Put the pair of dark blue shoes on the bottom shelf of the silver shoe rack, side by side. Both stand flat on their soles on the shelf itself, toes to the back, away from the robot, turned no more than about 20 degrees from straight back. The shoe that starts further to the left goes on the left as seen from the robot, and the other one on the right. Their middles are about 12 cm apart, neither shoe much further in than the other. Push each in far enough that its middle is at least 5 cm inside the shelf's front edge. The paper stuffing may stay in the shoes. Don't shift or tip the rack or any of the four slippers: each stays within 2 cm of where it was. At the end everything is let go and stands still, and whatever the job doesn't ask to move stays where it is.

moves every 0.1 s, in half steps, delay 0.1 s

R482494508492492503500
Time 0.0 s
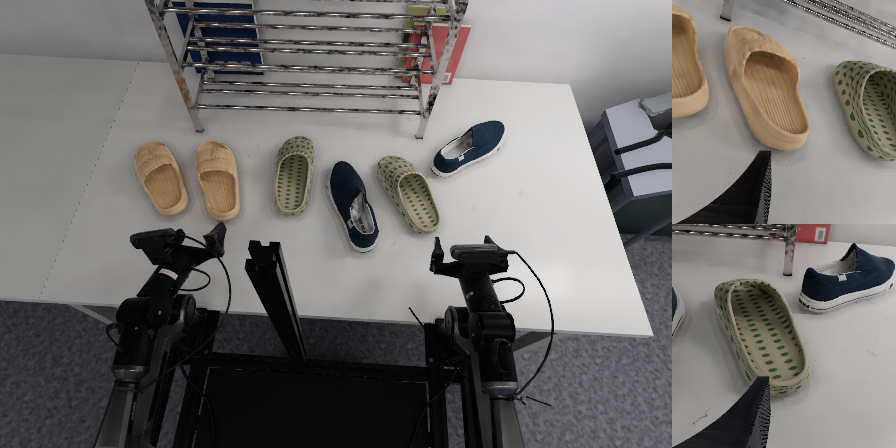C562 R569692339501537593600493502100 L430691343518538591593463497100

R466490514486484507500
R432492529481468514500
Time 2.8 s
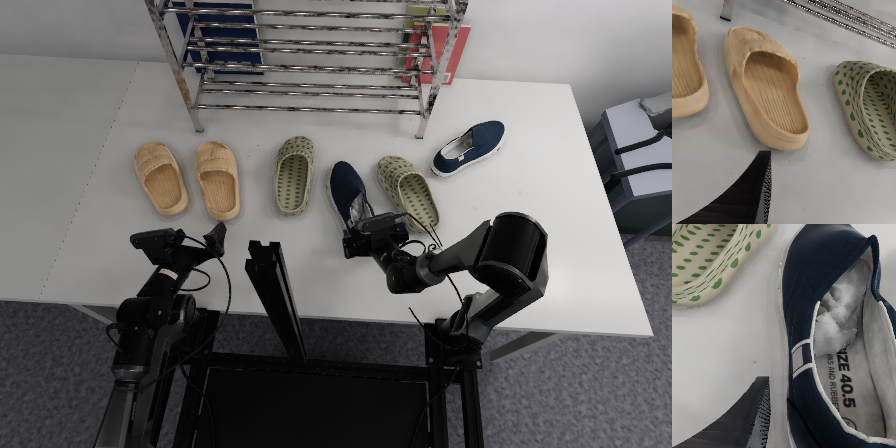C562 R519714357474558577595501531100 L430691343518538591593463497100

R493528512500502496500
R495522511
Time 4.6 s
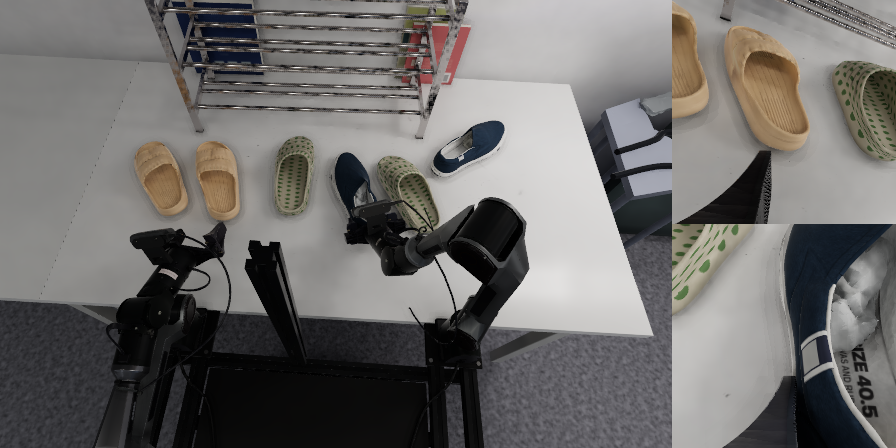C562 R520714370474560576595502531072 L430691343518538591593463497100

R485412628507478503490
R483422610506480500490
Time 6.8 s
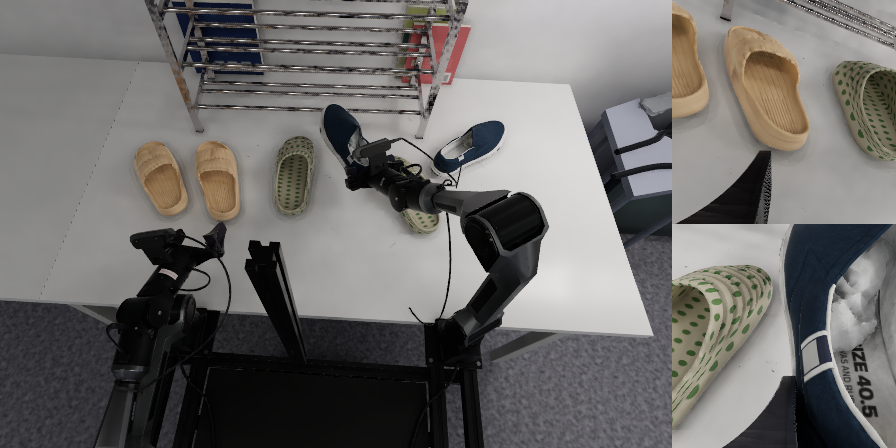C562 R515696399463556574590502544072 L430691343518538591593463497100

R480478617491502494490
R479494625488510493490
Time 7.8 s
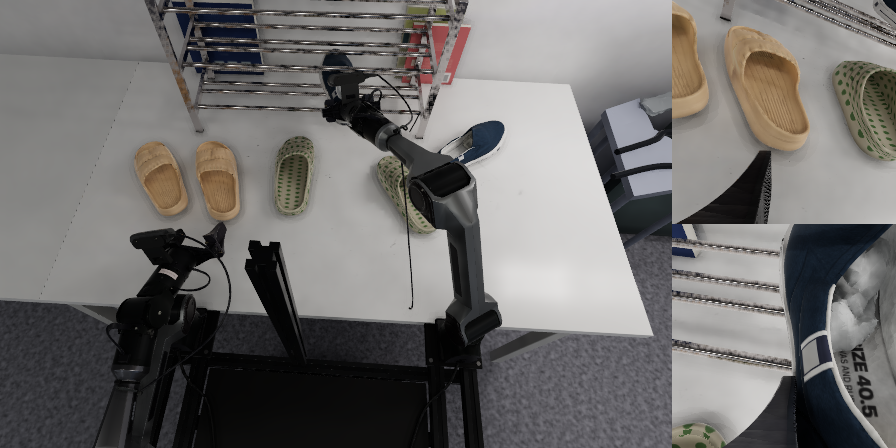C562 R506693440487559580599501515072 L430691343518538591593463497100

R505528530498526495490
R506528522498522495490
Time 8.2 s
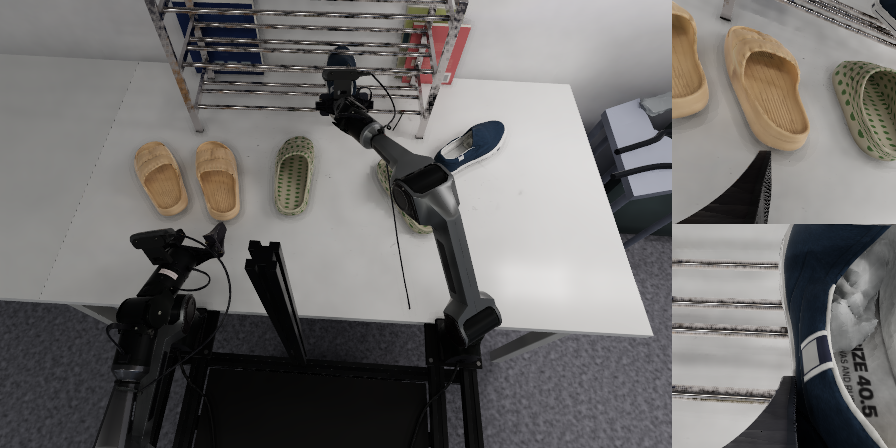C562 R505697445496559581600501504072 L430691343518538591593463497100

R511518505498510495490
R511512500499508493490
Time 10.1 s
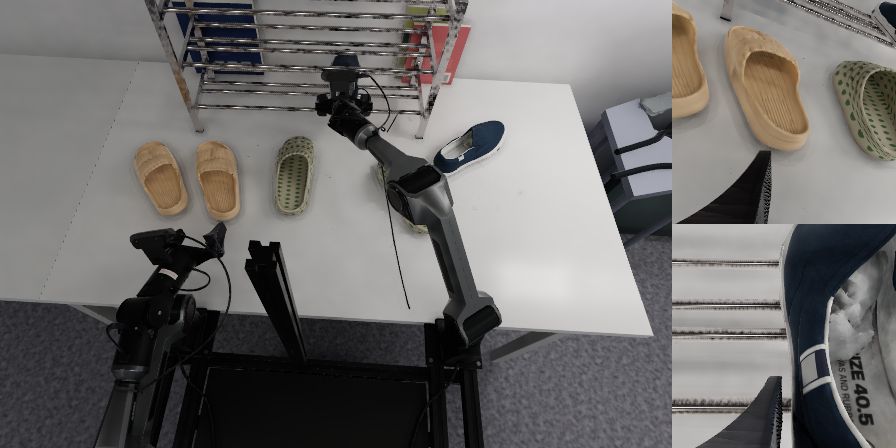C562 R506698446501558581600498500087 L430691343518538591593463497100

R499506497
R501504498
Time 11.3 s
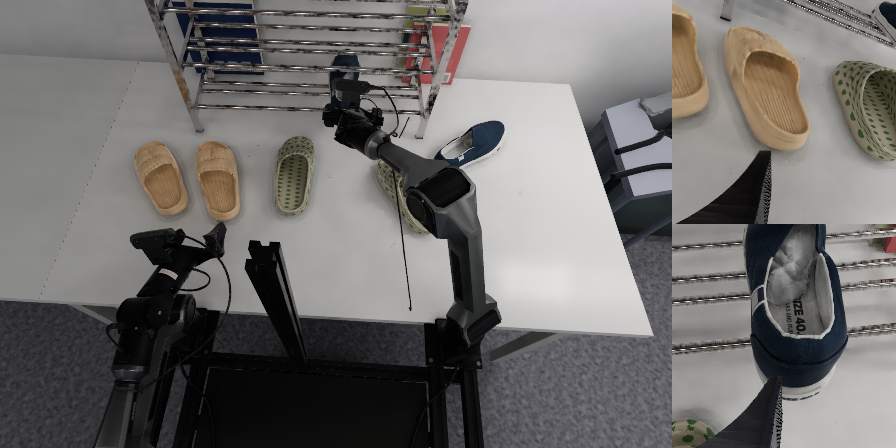C562 R521691422515564575598501479087 L430692343518538591593463497100

R676524438492568499500
R681530448492570499500
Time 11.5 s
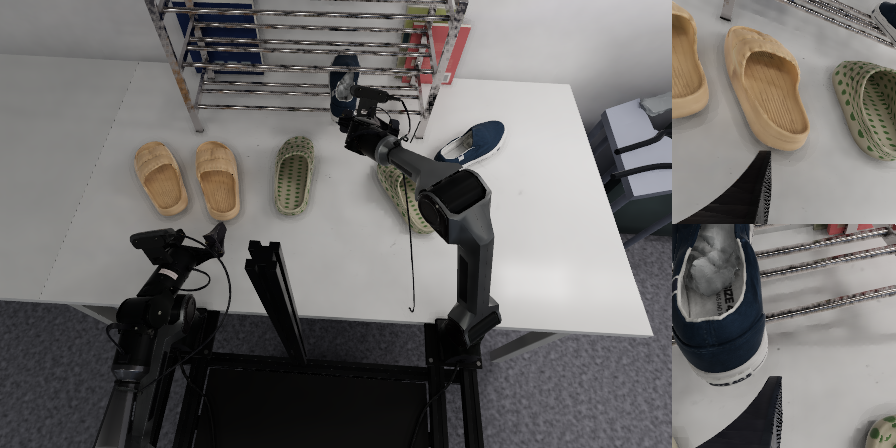C562 R531693418525566571594501467087 L430692343518538591593463497100

R680532450491570501500
R673536456493566501500
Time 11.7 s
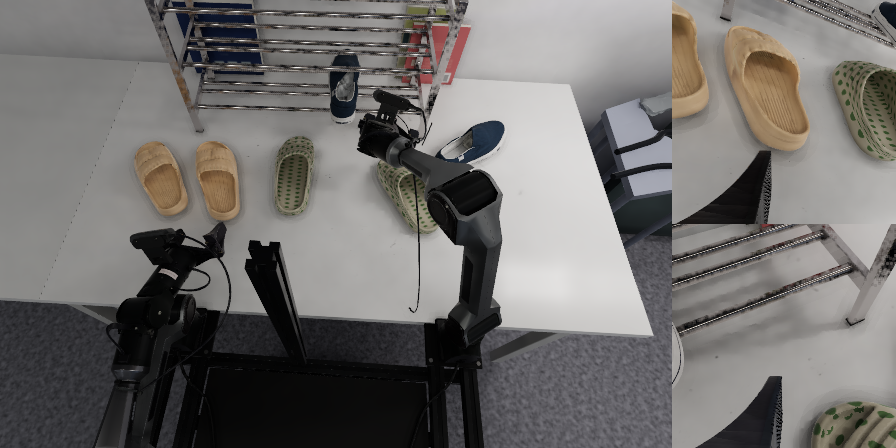C562 R545695414537567564586500450087 L430692343518538591593463497100

R666540457493562501500
R632542467495548502500
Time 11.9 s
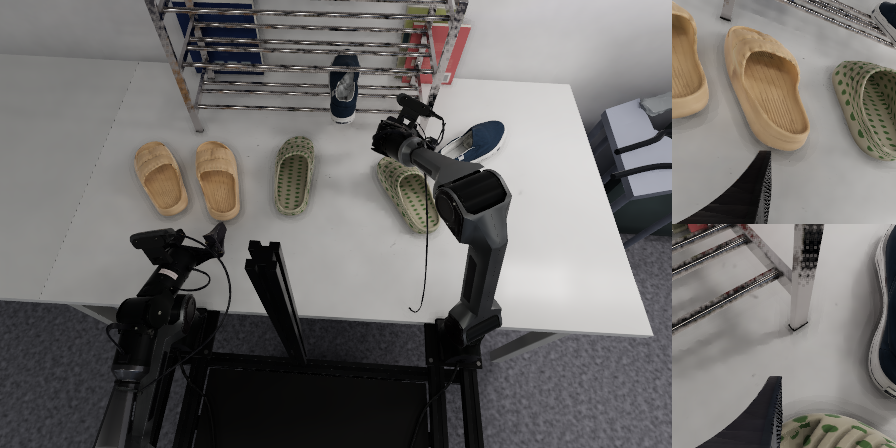C562 R561699411548569554575499434087 L430692343518538591593463497100

R600540478496538500500
R557528487498522499500
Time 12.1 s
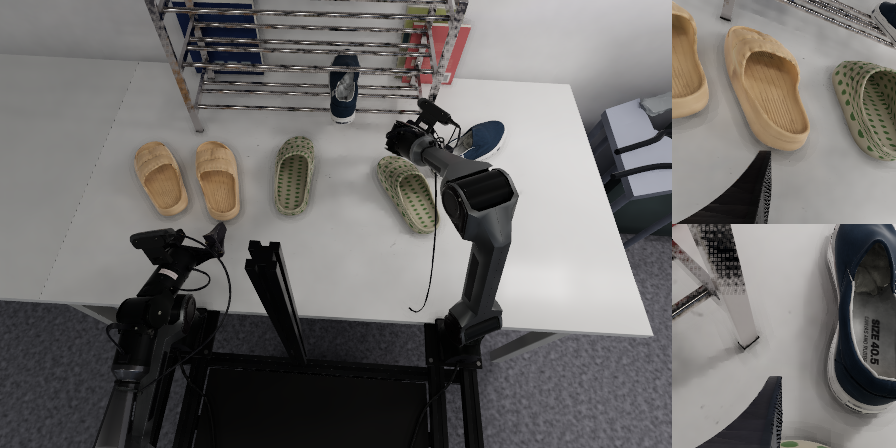C562 R568700410552570550569500428087 L430692343518538591593463497100

R530520491496512498500
R516516492497506497500
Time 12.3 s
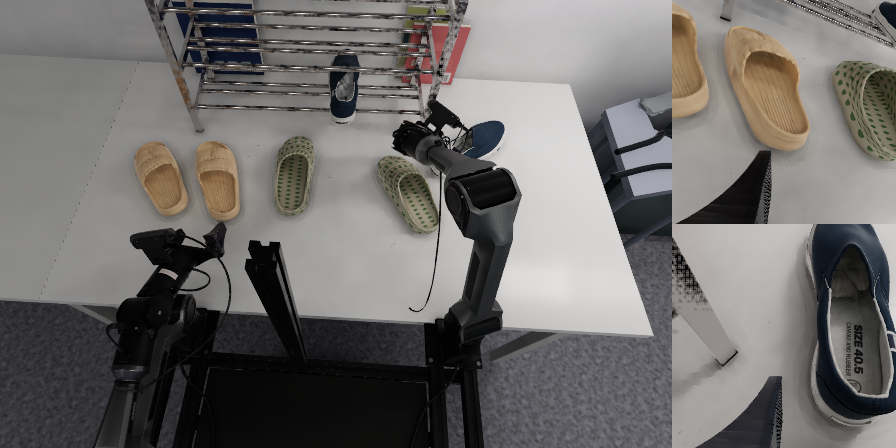C562 R570701409553570548567500426087 L430692343518538591593463497100

R511512494497504497500
R509512495497504497500
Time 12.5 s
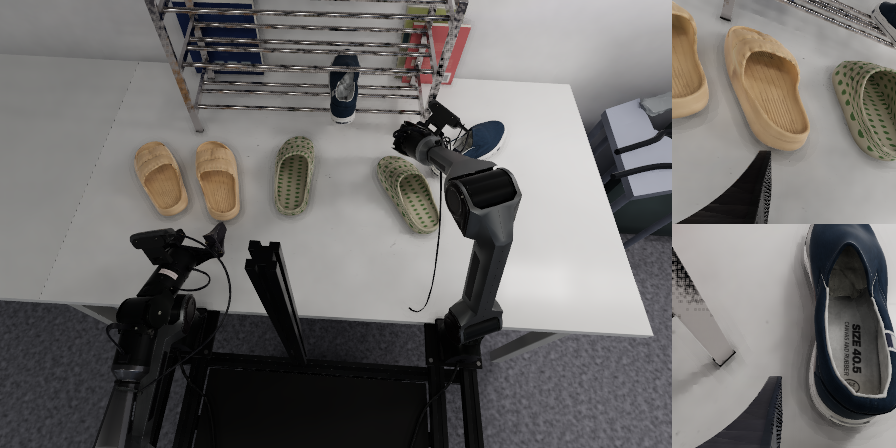C562 R570702409553570548567500425087 L430692343518538591593463497100

R509512495497504497500
R508510497
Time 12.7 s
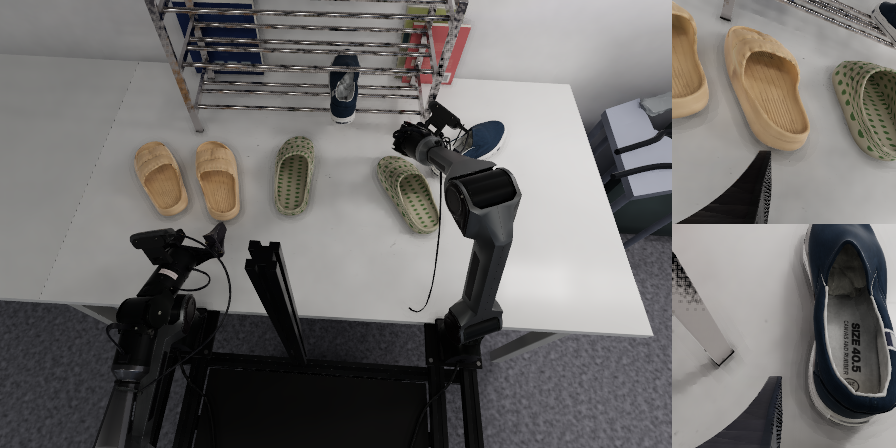C562 R570702409553570547566500425087 L430692343518538591593463497100

R508506497
R505502498
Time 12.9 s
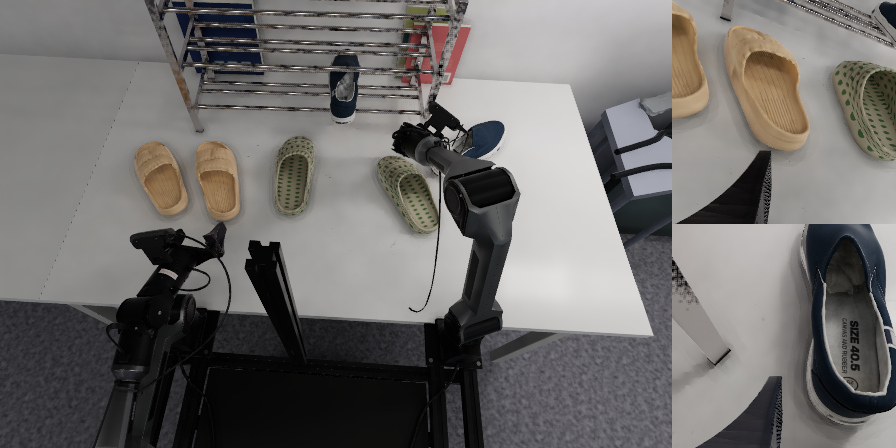C562 R570703409554570546566499425087 L430692343518538591593463497100

R504500500
hold
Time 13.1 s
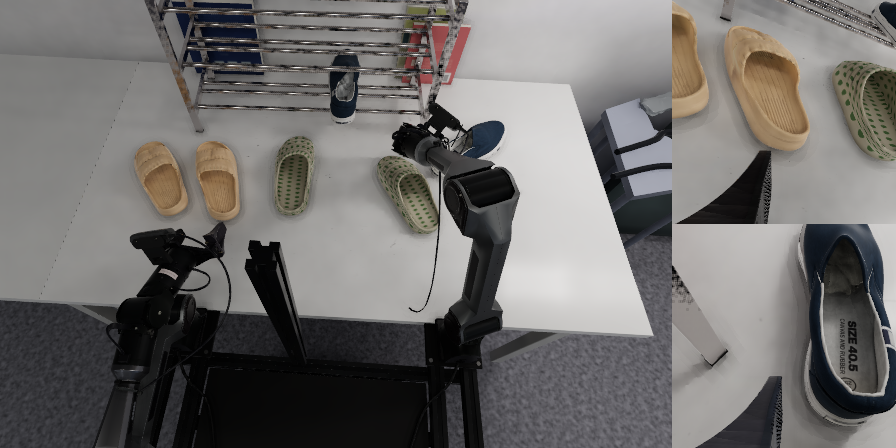C562 R571703409554570546566499424087 L430692343518538591593463497100

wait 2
R518524503499506502509
R536550506497510501509
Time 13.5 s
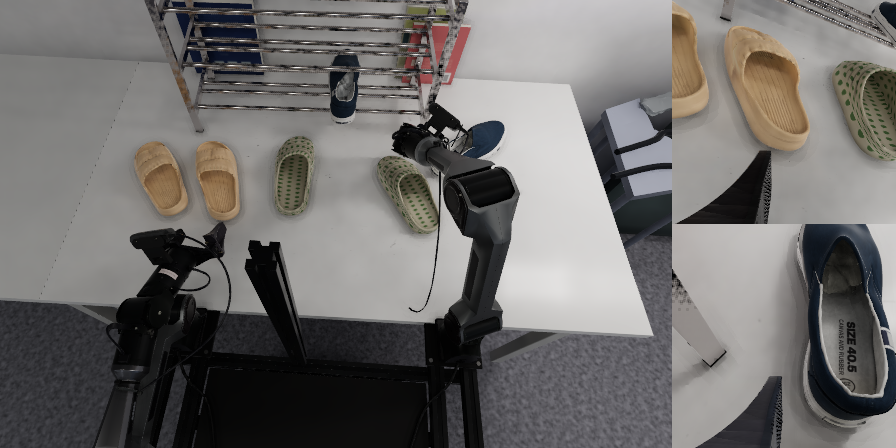C562 R572704409555570545565498424091 L430692343518538591593463497100

R543566511497512501505
R540570514498510504500
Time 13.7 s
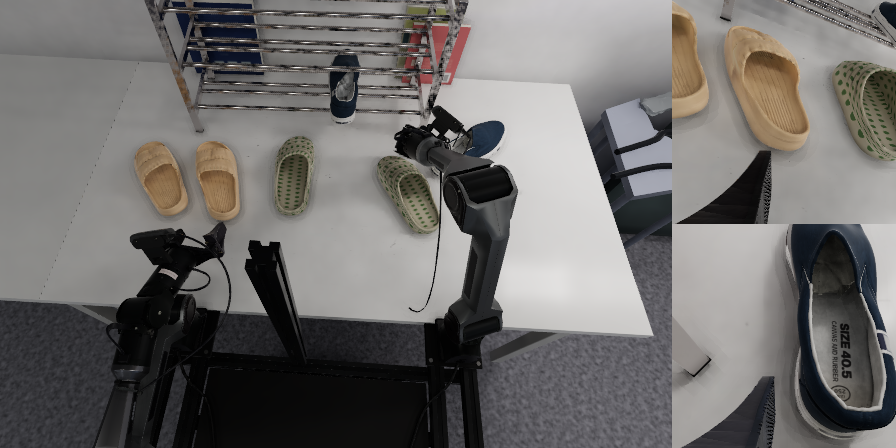C562 R577711409558570541560496420095 L430692343518538591593463497100

R527556518502504505500
R518544520504502506500
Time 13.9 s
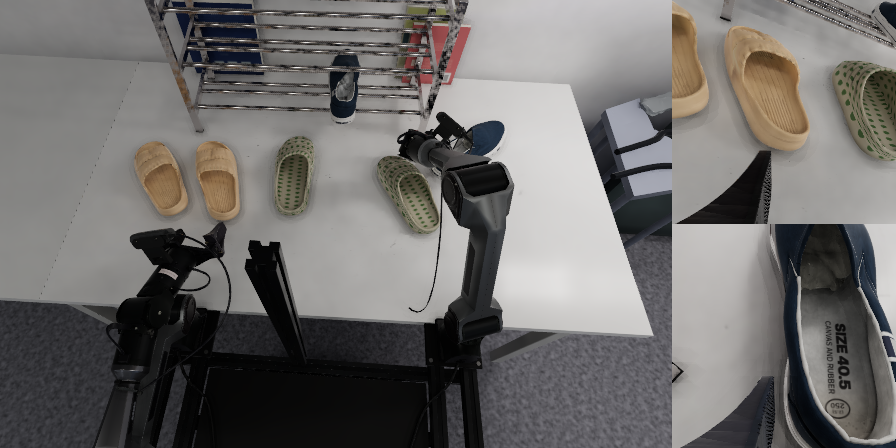C562 R580716410559571539559496419095 L430692343518538591593463497100

R510530519505500504500
R504524517
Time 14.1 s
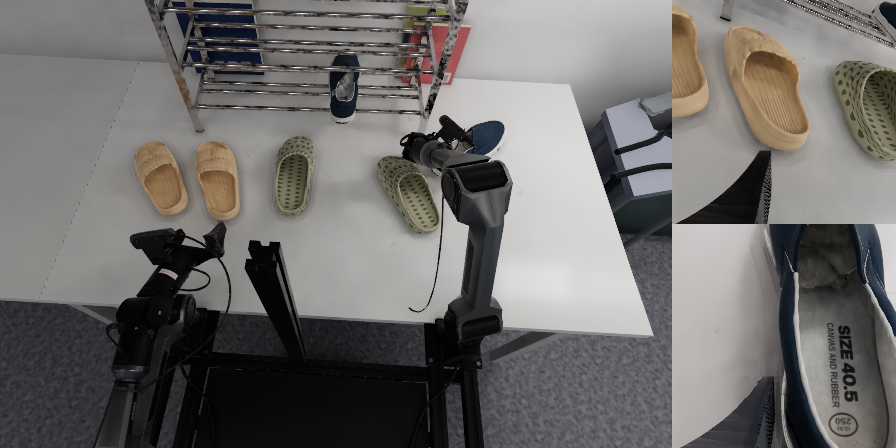C562 R581718410559571539558497419095 L430692343518538591593463497100

R500512515
R497502514
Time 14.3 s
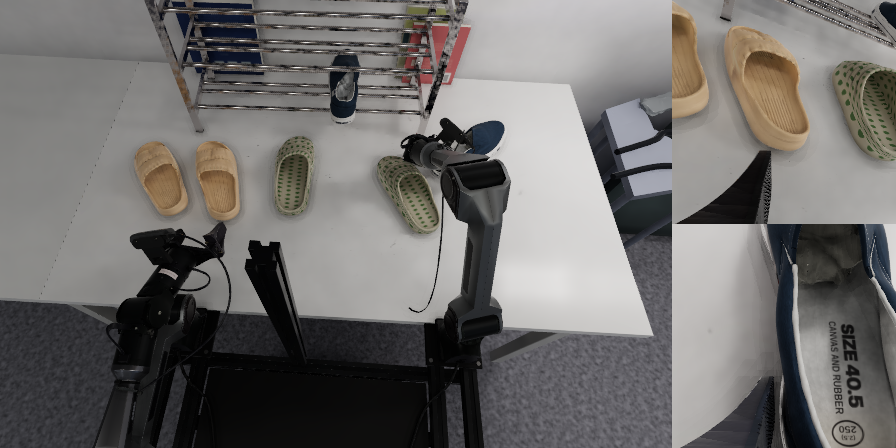C562 R582720411559571539558496419095 L430692343518538591593463497100

R495498511
R493496512
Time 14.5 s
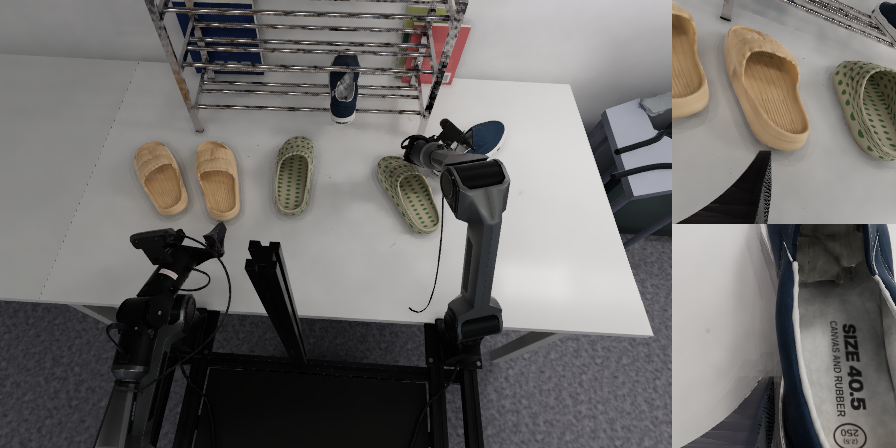C562 R582720411559571539558496419095 L430692343518538591593463497100

R493496512503498503500
R494496510
R494496509
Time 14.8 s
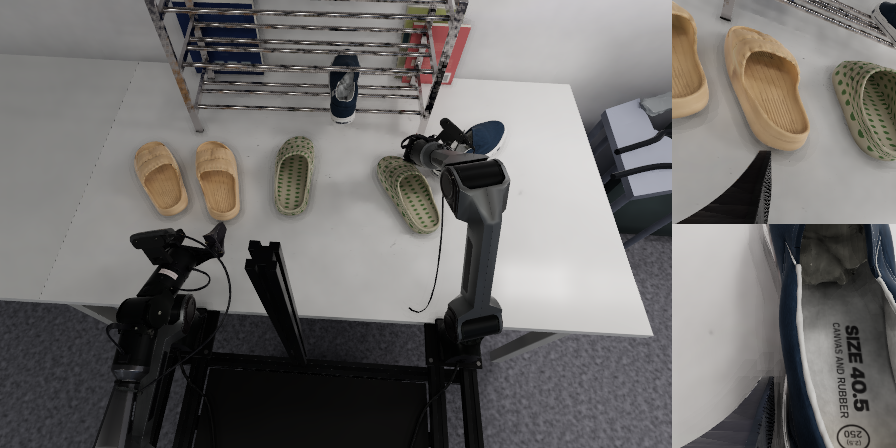C562 R582720412558571540558498419095 L430692343518538591593463497100

R497500503
hold
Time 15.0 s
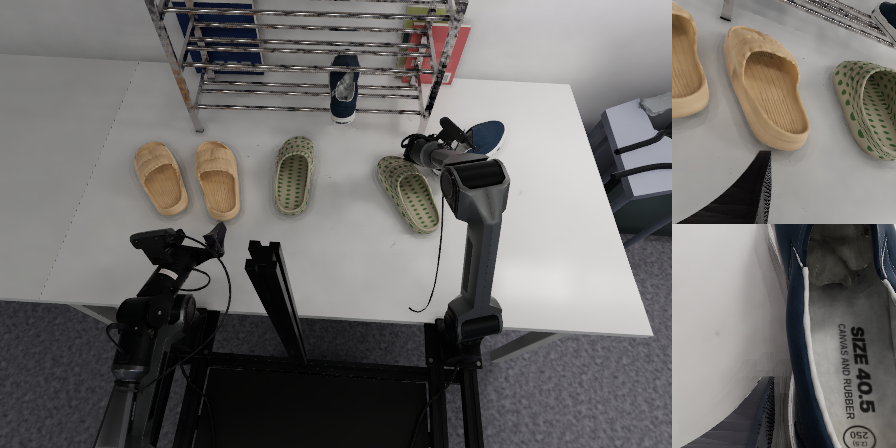C562 R581719412558571540559498419095 L430692343518538591593463497100

hold
hold
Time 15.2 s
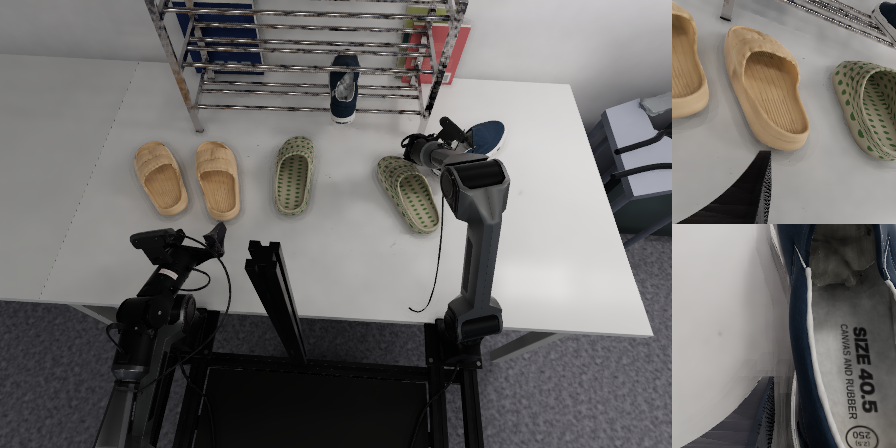C562 R581719412557571540559499419095 L430692343518538591593463497100

hold
R500500500499500502460
R500500500499500502460
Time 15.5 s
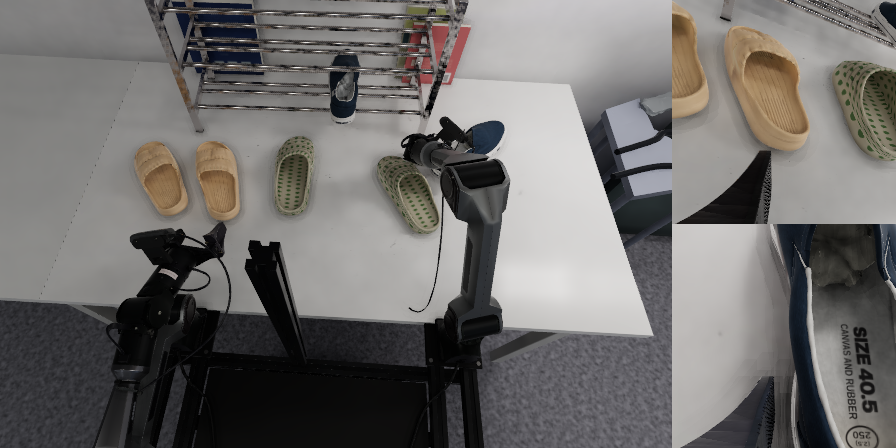C562 R581720412557571540559499419082 L430692343518538591593463497100

R500500500500500500460
R501498498500500500460
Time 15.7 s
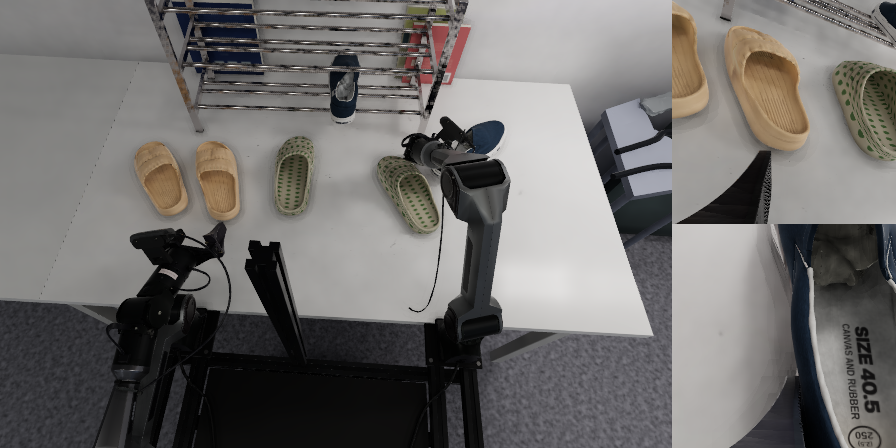C562 R581720412557571540559499419068 L430692343518538591593463497100

R501500498500500500460
R501500498500500500460
